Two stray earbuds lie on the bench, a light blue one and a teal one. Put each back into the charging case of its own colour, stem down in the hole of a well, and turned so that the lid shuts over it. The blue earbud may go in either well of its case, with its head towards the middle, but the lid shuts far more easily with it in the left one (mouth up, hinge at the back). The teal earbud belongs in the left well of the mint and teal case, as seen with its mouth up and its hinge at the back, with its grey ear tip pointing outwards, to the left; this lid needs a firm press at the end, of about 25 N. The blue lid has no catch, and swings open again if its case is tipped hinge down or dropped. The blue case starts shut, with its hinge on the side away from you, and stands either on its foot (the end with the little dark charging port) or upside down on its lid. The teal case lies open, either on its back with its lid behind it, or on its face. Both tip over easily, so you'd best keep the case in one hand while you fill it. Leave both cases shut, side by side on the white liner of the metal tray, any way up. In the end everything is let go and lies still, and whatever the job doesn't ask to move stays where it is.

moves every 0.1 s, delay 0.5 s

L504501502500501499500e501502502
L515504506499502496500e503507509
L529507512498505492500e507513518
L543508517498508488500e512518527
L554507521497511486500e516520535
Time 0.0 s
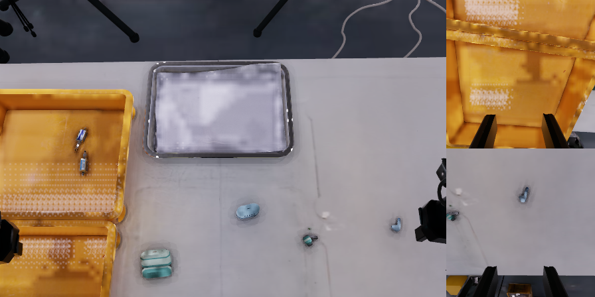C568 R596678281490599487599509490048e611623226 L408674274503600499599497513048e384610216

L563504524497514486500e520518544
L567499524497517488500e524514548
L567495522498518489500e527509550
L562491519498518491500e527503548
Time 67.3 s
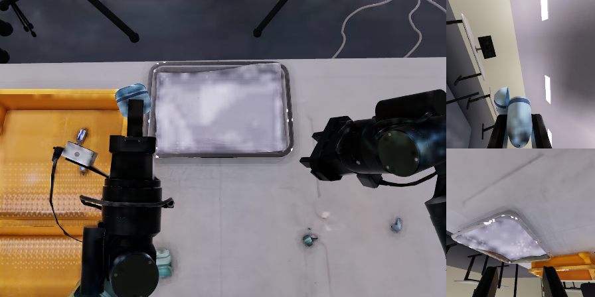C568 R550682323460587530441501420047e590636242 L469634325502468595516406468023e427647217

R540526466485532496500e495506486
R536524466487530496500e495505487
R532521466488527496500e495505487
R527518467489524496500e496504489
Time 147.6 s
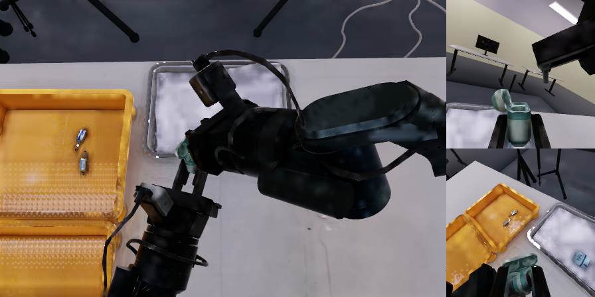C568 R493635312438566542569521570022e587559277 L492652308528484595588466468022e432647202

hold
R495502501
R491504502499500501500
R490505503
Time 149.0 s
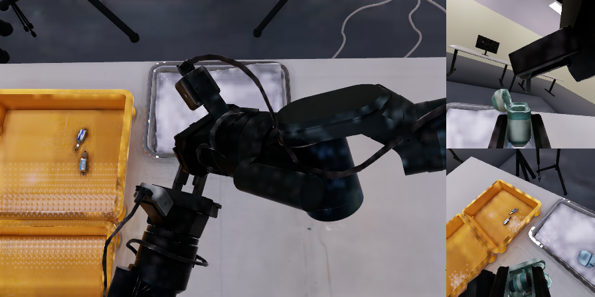C568 R487639313438567540569522569022e584567281 L492652308528484595588466468022e432647202

R501503498
R501503498
R501503499
R500502499
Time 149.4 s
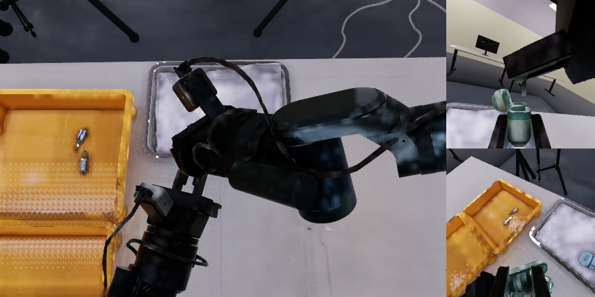C568 R487640313438567540569522569022e584570281 L492652308528484595588466468022e432647202

R500502499
R500502498
R500502498
hold
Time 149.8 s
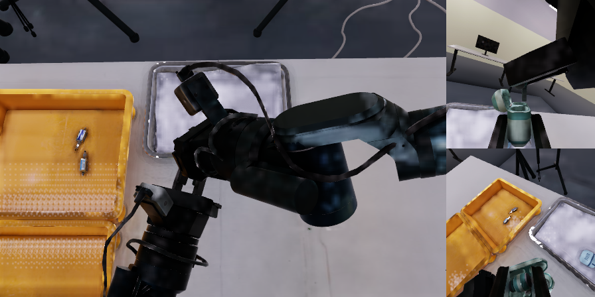C568 R488641312438567541569522569022e585571281 L492652308528484595588466468022e432647202

R500501499
R500502499
R500502499
R500502498
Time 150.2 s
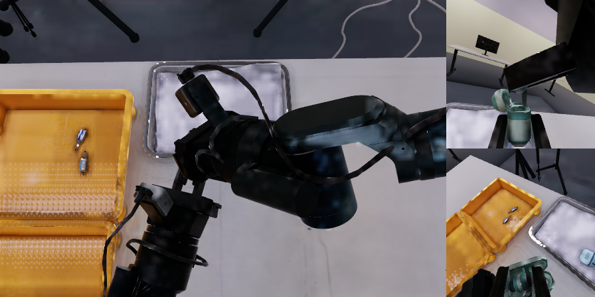C568 R488642312438567541569522569022e585572281 L492652308528484595588466468022e432647202

R500502498
R500502498
hold
hold
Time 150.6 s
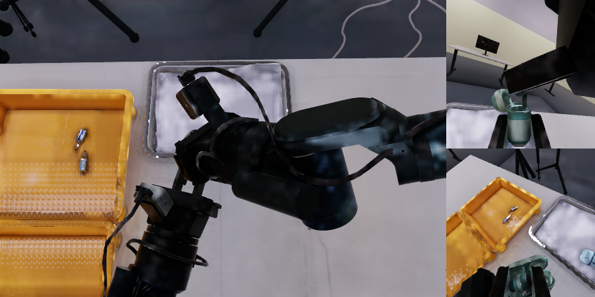C568 R488643312438567541569522569022e585572281 L492652308528484595588466468022e432647202

hold
hold
R499501499498500502500
R499502499498499504500
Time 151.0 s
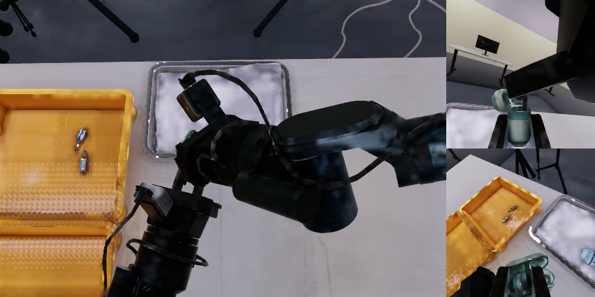C568 R488644311438567541569522569022e586573281 L492652308528484595588466468022e432647202

R501502500
R502502500
R501502500
R501502499
R501502499
R501502499
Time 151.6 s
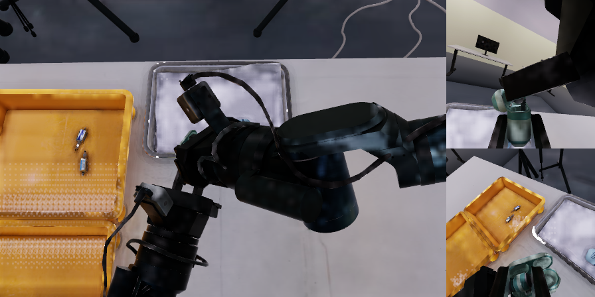C568 R488644310436566539568525569022e586574281 L492652308528484595588466468022e432647202

R501502499
R500502499
R500501499
hold
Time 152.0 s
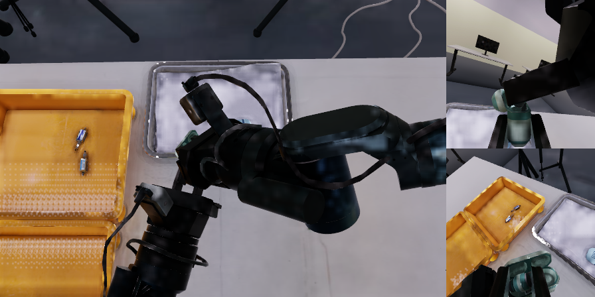C568 R488645310436566539568525569022e587575280 L492652308528484595588466468022e432647202

hold
hold
hold
R500500500499500500514
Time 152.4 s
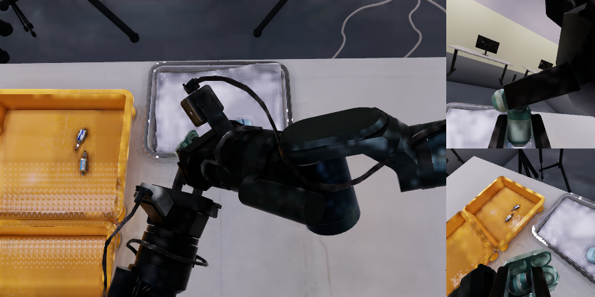C568 R488646310436566539568525569022e587576280 L492652308528484595588466468022e432647202

R500500500499500500507
hold
hold
hold
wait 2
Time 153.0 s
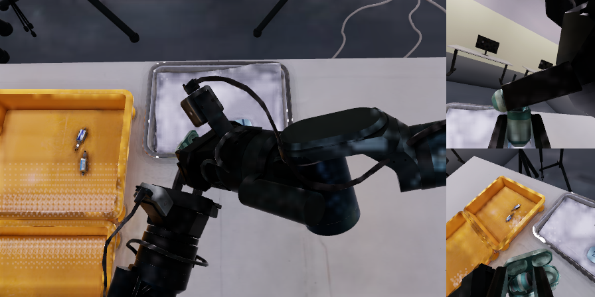C568 R488645310435566538568526569032e587576280 L492652308528484595588466468022e432647202

R501497501
R501494502
R501492503
R501493502
R501494502
R501494502 Le494500506
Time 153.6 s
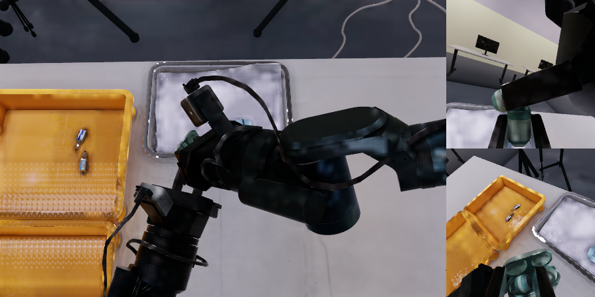C568 R488645310436566538568526569030e587575280 L492652308528484595588466468022e432647202

R501494501 Le494500507
R501496501
R501498501497507498500 L500500500502499504490
R501499502494514497500 L499501500503499507490
